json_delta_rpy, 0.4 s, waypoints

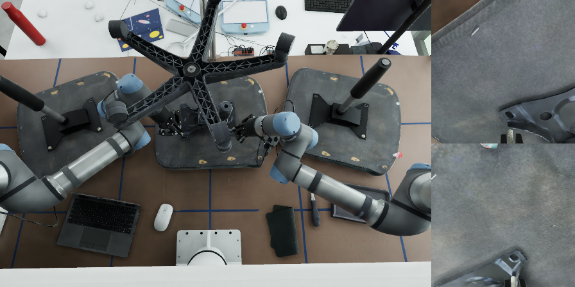R 527 -122 122, 27 46 -84, -86 52 1, 12. L 526 123 110, -27 -47 -84, 86 -51 1, 13. Camera 124 -29 1131, 32 0 -95, -2 -100 0

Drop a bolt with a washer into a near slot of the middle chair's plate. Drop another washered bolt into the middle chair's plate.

{"right": {"position": {"x": -1.1, "y": 0.2, "z": -2.9}, "rotation": {"roll": 0.1, "pitch": 0.3, "yaw": 0.1}, "grip": 0.00}, "left": {"position": {"x": -0.3, "y": -0.7, "z": -3.9}, "rotation": {"roll": 0.0, "pitch": -0.5, "yaw": 0.0}, "grip": 0.00}}
